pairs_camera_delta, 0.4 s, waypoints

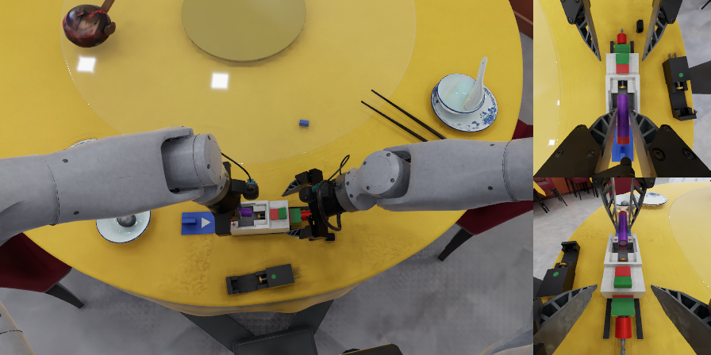R 44 76 840, -70 29 66, -3 -93 37, 82. L -63 71 813, 25 35 90, 4 93 -37, 18. Camera 856, 0 -38 -93

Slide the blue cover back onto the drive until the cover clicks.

R: position x=-12 y=+7 z=+11 rotation rx=-0.6 ry=-0.1 rz=-0.6 grip=-32 | L: position x=+0 y=+0 z=+0 rotation rx=-0.1 ry=+0.0 rz=+0.0 grip=-13
